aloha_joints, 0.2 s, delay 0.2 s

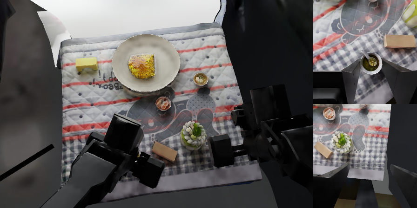R joints 6 88 65 -48 0 0, 337 -217 119, 33 4 -94, 10 -100 -1, 81. L joints -31 106 63 -21 0 0, 359 38 33, 37 -23 -90, -51 -86 1, 37. Camera 153 0 766, 42 -5 -91, -10 -100 0
[-0.533, 1.853, 1.098, -0.367, 0.007, 0.001, 0.43, 0.098, 1.532, 1.141, -0.840, -0.004, -0.001, 0.95]

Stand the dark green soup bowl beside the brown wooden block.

[-0.533, 1.863, 1.078, -0.338, 0.006, 0.001, 0.34, 0.098, 1.532, 1.141, -0.840, -0.004, -0.001, 0.96]
